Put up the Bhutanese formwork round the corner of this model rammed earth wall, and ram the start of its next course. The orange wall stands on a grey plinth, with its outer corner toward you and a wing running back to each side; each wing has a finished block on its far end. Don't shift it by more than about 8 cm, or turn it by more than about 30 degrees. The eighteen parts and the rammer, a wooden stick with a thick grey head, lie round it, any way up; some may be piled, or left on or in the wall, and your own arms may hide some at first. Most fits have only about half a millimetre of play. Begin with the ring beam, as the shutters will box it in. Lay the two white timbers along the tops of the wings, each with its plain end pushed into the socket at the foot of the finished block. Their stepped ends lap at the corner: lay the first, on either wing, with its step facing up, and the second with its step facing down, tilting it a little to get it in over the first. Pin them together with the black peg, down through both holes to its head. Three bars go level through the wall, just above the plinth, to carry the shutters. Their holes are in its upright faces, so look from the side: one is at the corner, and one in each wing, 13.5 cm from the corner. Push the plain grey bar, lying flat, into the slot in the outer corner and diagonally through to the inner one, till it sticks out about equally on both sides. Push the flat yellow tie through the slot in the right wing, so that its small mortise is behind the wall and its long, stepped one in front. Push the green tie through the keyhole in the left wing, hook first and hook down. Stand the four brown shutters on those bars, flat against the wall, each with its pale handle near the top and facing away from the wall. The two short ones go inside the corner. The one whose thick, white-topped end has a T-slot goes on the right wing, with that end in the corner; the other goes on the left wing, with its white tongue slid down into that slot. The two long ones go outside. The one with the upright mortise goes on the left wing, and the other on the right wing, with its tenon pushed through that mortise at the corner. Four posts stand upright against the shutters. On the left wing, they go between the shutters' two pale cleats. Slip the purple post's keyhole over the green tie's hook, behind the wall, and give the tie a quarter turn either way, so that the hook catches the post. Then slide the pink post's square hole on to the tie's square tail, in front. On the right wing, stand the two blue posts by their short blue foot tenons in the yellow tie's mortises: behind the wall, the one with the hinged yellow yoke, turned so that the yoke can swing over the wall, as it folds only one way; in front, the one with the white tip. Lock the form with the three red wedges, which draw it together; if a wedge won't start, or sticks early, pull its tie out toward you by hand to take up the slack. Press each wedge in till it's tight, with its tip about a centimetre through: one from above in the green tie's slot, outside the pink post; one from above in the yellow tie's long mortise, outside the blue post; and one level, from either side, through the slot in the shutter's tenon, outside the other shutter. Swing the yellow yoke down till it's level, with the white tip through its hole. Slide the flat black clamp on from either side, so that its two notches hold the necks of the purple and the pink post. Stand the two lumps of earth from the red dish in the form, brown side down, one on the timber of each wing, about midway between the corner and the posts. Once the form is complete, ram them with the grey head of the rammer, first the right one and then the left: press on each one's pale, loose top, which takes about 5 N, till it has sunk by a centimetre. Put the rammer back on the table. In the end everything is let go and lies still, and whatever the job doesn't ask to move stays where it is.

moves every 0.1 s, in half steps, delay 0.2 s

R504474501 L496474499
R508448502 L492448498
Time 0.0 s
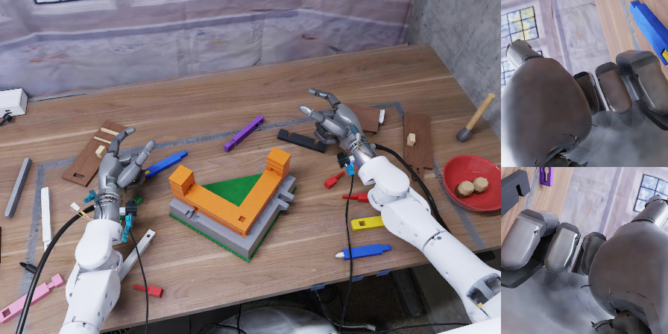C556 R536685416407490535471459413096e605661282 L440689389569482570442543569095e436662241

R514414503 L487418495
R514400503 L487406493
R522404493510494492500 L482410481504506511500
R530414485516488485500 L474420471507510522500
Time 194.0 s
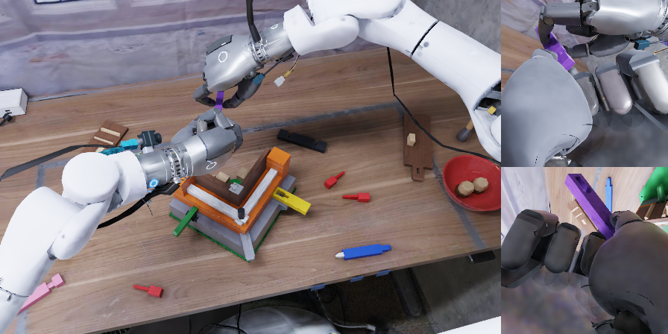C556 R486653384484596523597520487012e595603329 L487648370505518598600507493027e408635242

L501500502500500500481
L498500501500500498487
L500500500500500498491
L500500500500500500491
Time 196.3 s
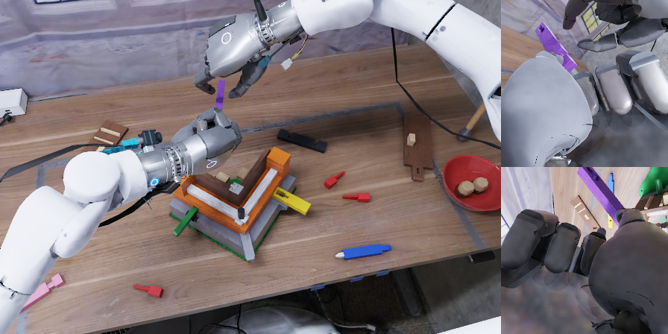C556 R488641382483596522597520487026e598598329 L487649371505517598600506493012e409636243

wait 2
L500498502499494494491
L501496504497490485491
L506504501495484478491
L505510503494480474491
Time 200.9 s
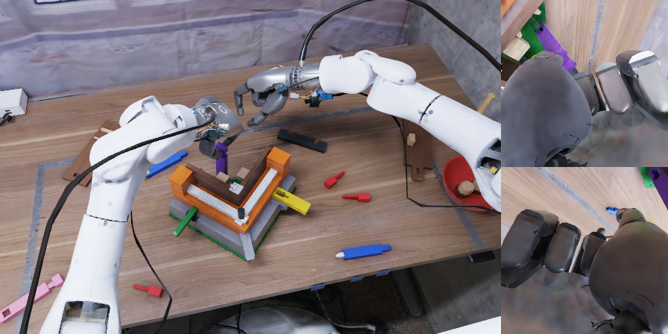C556 R499681400460589478551502414026e602623321 L487679376486598513548495588012e443653268

L497500495
L492500492500500498491
L489502487
L487504485
L493504488e476494490
L492504490e472492489
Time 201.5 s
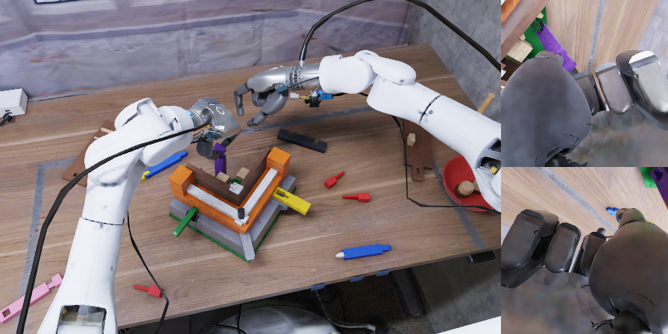C556 R499681400460589478551502414026e602623321 L486678374487598514548494587012e442653267

L489504487
L494502492
L497504495
L497502497
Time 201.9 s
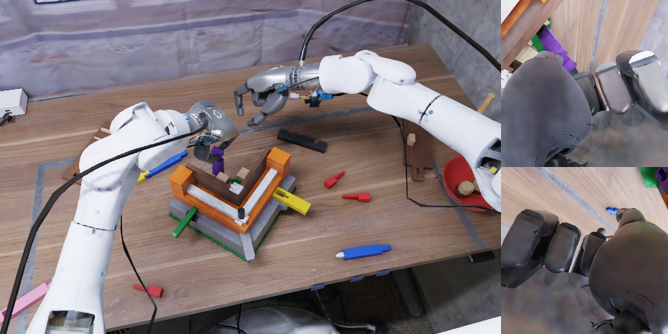C556 R499681400460589478551502414026e602623321 L485678372487598514548494587012e438652265

L497502497
L496502499
L498504500
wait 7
L496500491
L490500483
L487500478
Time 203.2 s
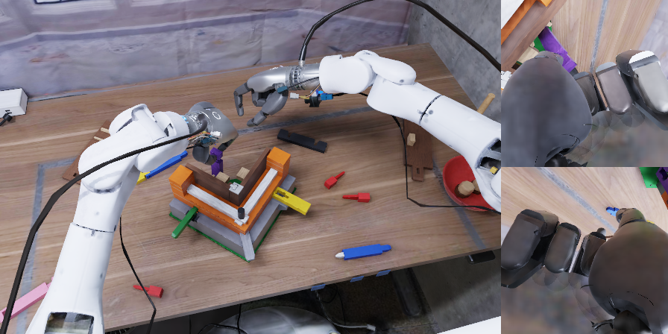C556 R499681400460589478551502414026e602623321 L485679372487598514548494588012e438653264

L488500481e472494481
L491500486e470490487
L492502492498502500491
L493500494499502498491
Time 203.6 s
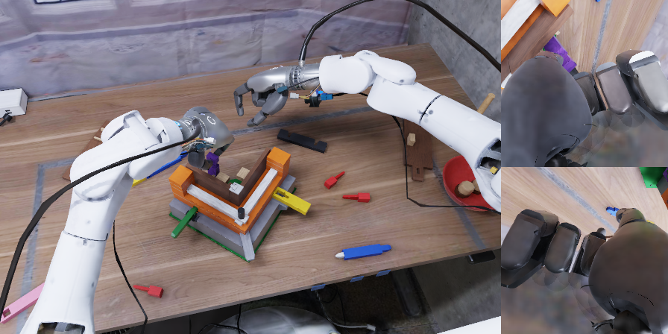C556 R499681400460589478551502414026e602623321 L482679368488598513547494588012e435653262

L492500498497500495491
L492500500497500493491
L491500496e476484496
L490500491e471484491
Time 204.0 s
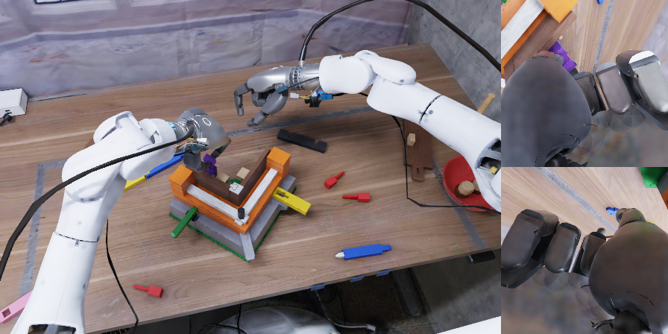C556 R499681400460589478551502414026e602623321 L481679368490599512548494588012e432652261

L492500490
L497500495
hold
hold
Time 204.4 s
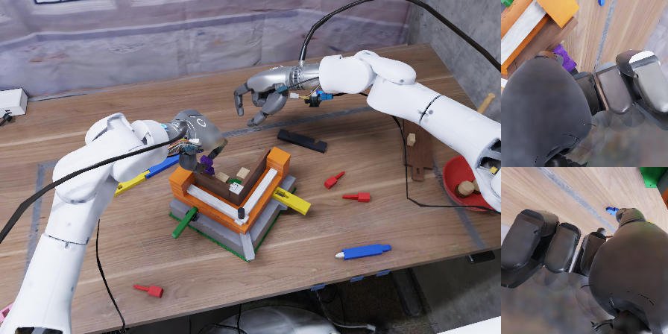C556 R499681400460589478551502414026e602623321 L480679367492599512548494588012e429650259

hold
L500500500500500502514
L500500500500500502509
L500500500500500500506
hold
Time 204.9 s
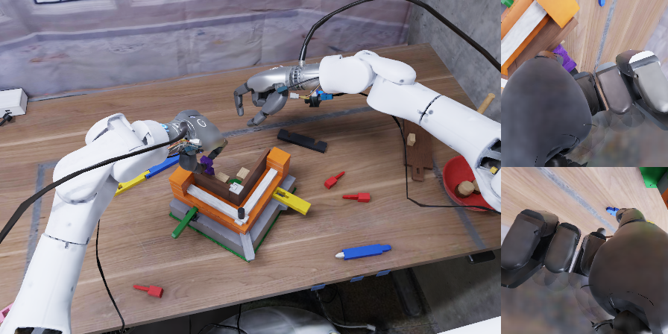C556 R499681400460589478551502414026e602623321 L479679366491599511548494588014e429650259

hold
hold
L498496500500500500516
L496494499500500500516
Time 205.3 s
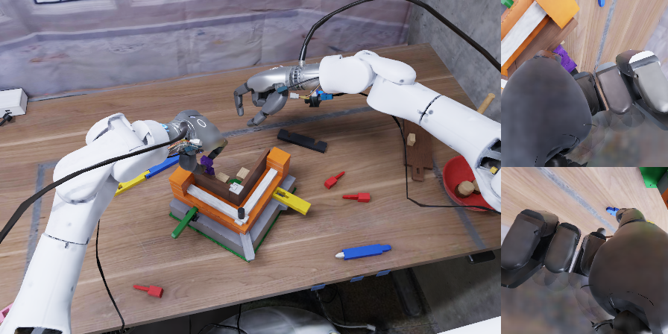C556 R499681400460589478551502414026e602623321 L479679366491599511548494588016e429650259

L496484499500500500508
L498474500
L500460502e479474511
L501454502e472468514
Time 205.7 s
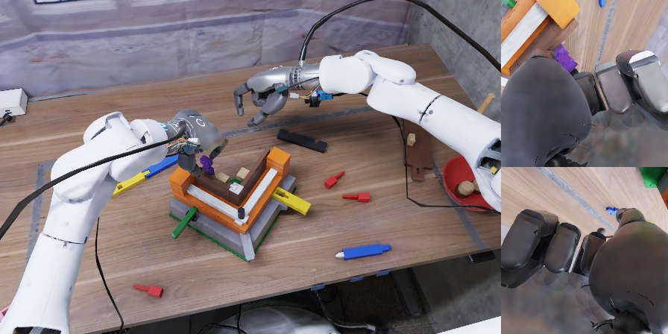C556 R499681400460589478551502414026e602623321 L479678366492599511548495588031e428649260

L498454501
L500456500
L500472500
L499486504e488486506
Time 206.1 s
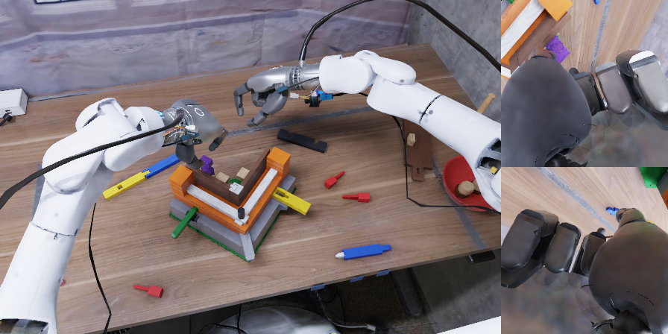C556 R499681400460589478551502414026e602623321 L480670365492599511548494588031e424645262

L500496502e489488502
hold
hold
hold
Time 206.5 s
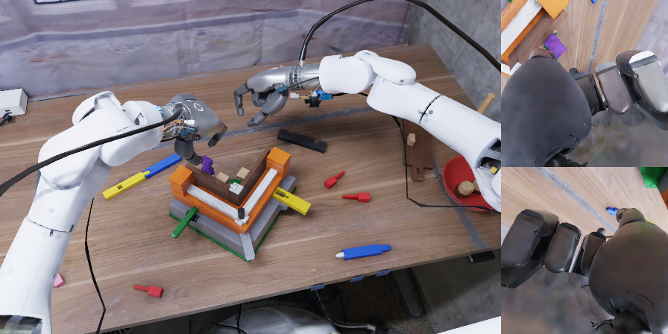C556 R499681400460589478551502414026e602623321 L479667365492599511547494588031e423643262

hold
L497498497498500491500
L494498492494498482500
L480506489491494475491
L477512486490494471491e473494465
L473520485489492469500e473496459
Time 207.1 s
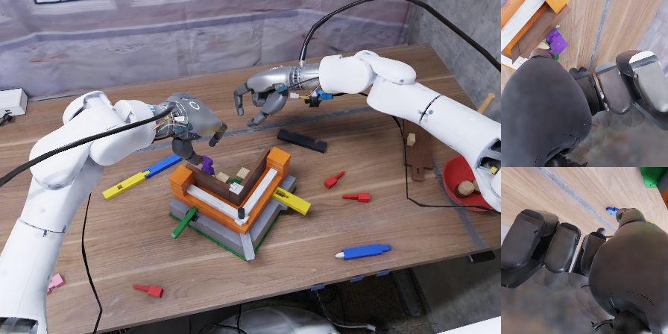C556 R499681400460589478551502414026e602623321 L480666365501600509547492588030e422643261

L467524484487488468500
L469526483487488468500
L472526481487488466500
L474526481487488466500
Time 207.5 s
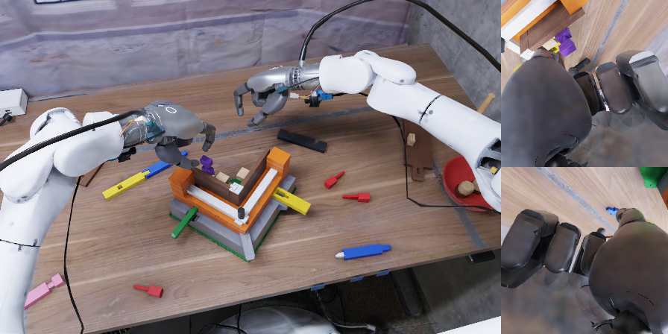C556 R499681400460589478551502414026e602623321 L477667362524597503540487591025e418643254

L474528481485486468500
L476526480485486468500
L476526480485484468500
L476528480485484468500
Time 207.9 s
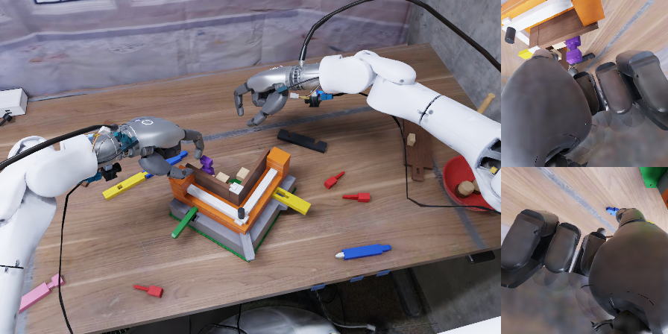C556 R499681400460589478551502414026e602623321 L473670359547588498530486594025e418647247

L478528480485484468500
L480528481485482468500
L480528481485482470500
L480530479483482469500
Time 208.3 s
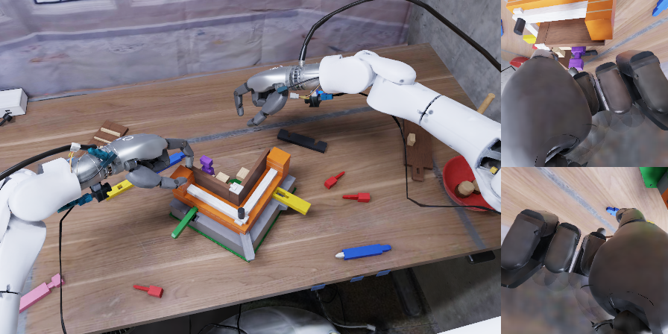C556 R499681400460589478551502414026e602623321 L469672355566575497517489598025e420650240

L480528479483480469500
L480528479482480471500
L481528477482480471500
L482526479480480471500
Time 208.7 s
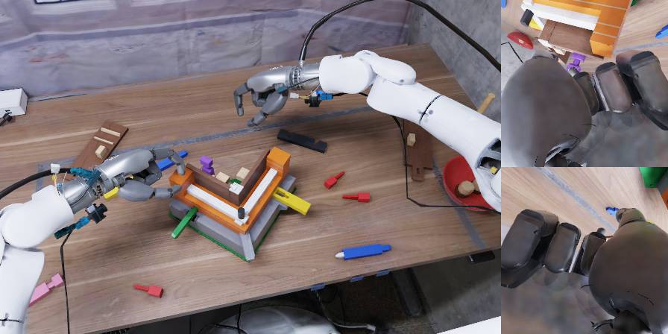C556 R499681400460589478551502414026e602623321 L466676352581558500503497600025e423654233

L485528478480480473500
L485526478482480473500
L485524478480480473500
L483526477477478474500e509504451
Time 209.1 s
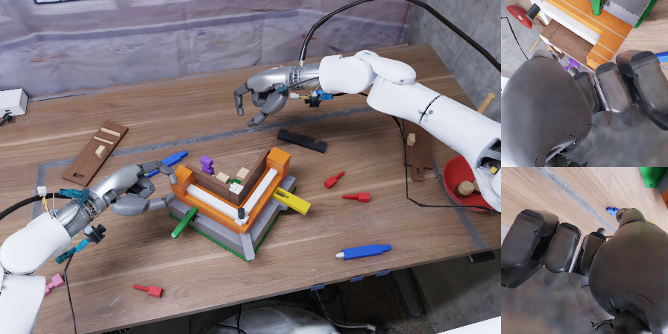C556 R499681400460589478551502414026e602623321 L462679349591541505489511599025e426656224

L485524478479478477500e510500449
L486528474478480478500
L486526474477480476500
L485526476475480476500
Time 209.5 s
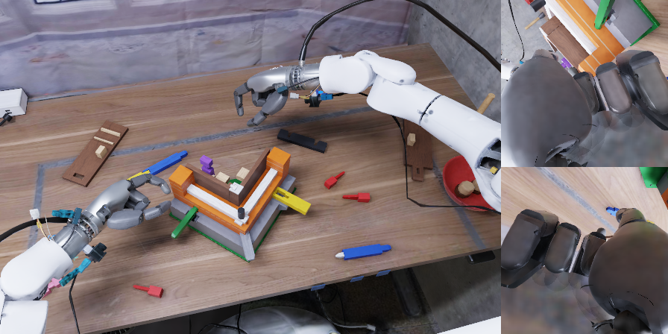C556 R499681400460589478551502414026e602623321 L459683346596525515478527594025e428658216

L485524478476480478500
L485522478476480480500
L485522476474480480500
L485522476474482480500
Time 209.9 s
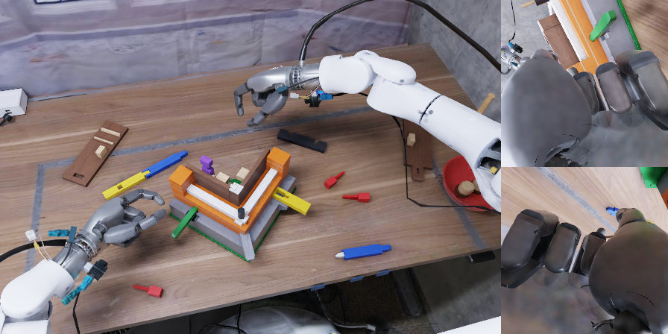C556 R499681400460589478551502414026e602623321 L456687342596513526471546584025e431658208

L485522478474482480500
L484522480472482481500
L486522480472482481500
L484520480472484481500
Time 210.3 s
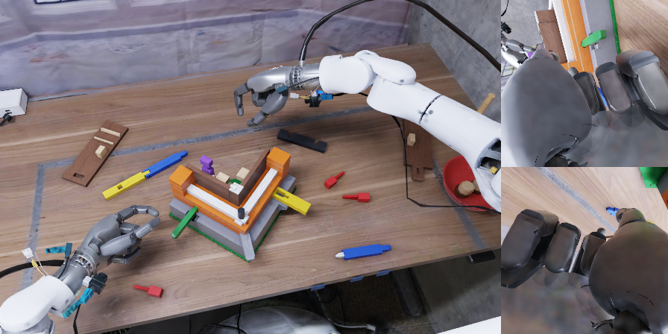C556 R499681400460589478551502414026e602623321 L453691339593504537469565569025e434658202

L484520480472484481500
L481520483471486483500
L483518484471486483500
L482516488471486483500
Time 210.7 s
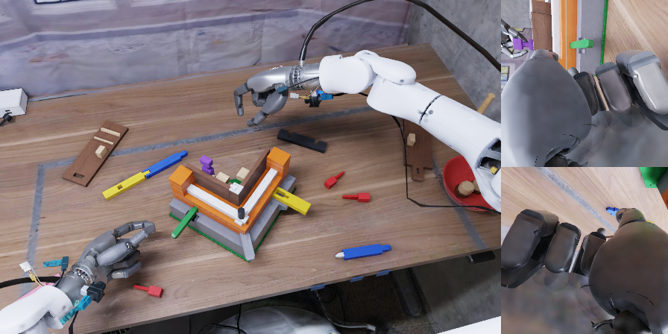C556 R499681400460589478551502414026e602623321 L450695335588500547473582550025e436658200

L484514488471488483500
L484516490471490483500
L481514492471490483500
L481516493469492483500e478498542
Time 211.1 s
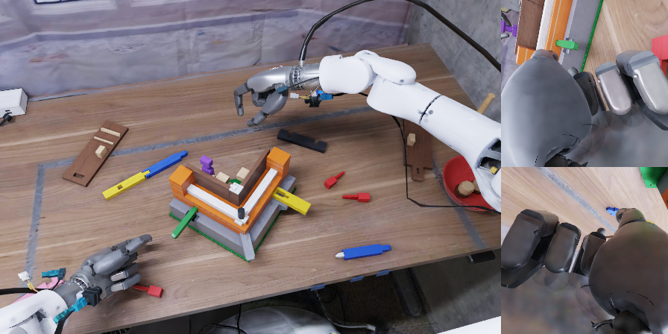C556 R499681400460589478551502414026e602623321 L448700331584501554481594528025e436660204

L484516496471494483500e473494545
L482514498481496493500
L491510502483496492500
L498512501482498490500
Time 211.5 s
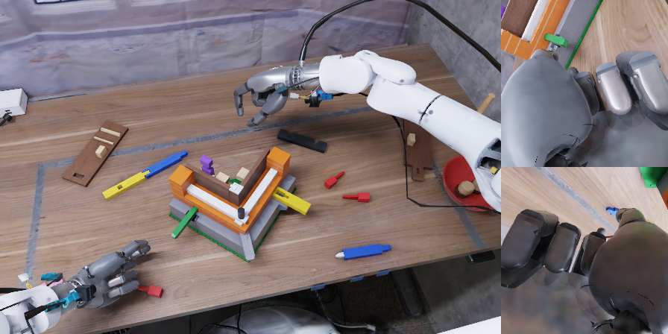C556 R499681400460589478551502414026e602623321 L446704329582502558492599507025e433660211

L488522497482500496500
L494514501490500498500
L503510505493500496500
L511508507493500496500e481486510
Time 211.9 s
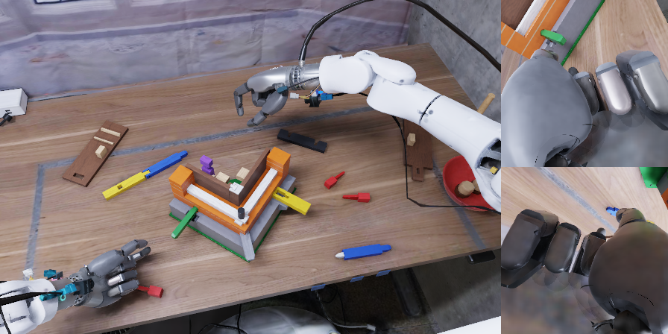C556 R499681400460589478551502414026e602623321 L446705329581503559498600497025e427656215

L509510506492500498500e479486510
L500510502
L498506500
hold
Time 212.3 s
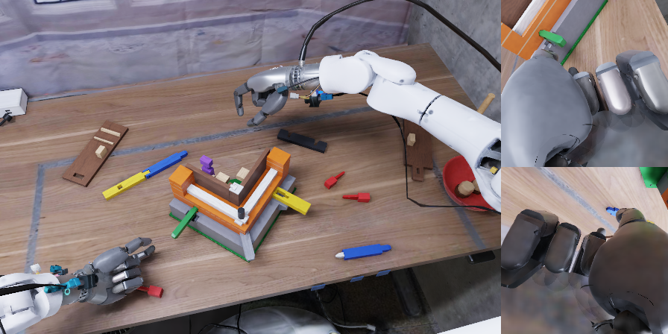C556 R499681400460589478551502414026e602623321 L448706330581504558501600493025e424655217

hold
hold
L521502515
L542504530
L557500536e502504519
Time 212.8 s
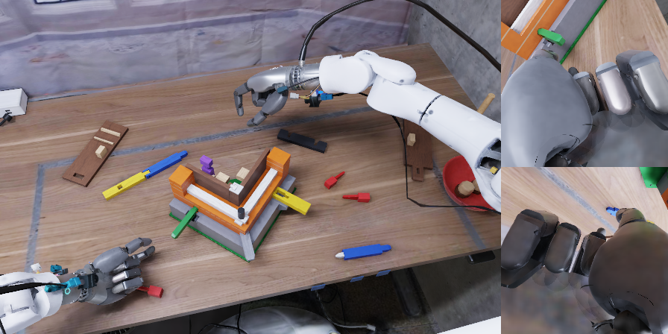C556 R499681400460589478551502414026e602623321 L448707331581505559500600492025e424654218

L551496535e489492512
L534506520
L527504517
L525500518
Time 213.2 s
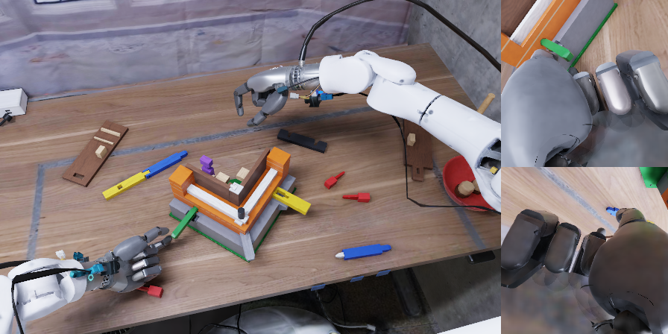C556 R499681400460589478551502414026e602623321 L457707337581504559501600492025e424655221

L521496517e476480505
L518498512e467474500
L509508504
L513504505
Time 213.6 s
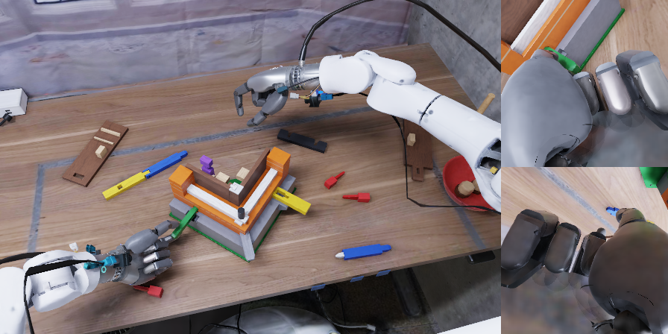C556 R499681400460589478551502414026e602623321 L461707341581503559502600493025e424655223

L514498509
L509498506e484486500
L505498505502500500489e480482499
L500504502501502502489
